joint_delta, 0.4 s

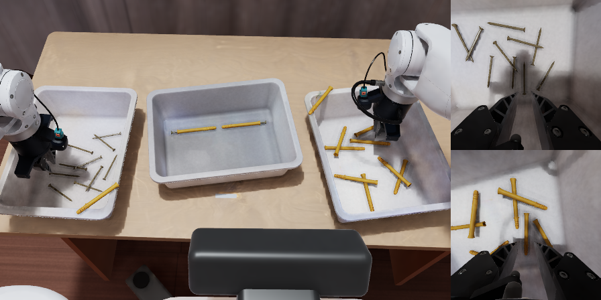R joints -12 -52 -12 -51 12 17 69, 510 -305 44, 0 0 -100, 100 -9 0, 24. L joints 18 -26 4 -72 0 2 -68, 419 421 45, 0 0 -100, -100 10 0, 21. Camera -10 32 835, 51 1 -86, 1 -100 0

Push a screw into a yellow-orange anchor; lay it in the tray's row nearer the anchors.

R485490500516502494488499 L514486504518498494515499
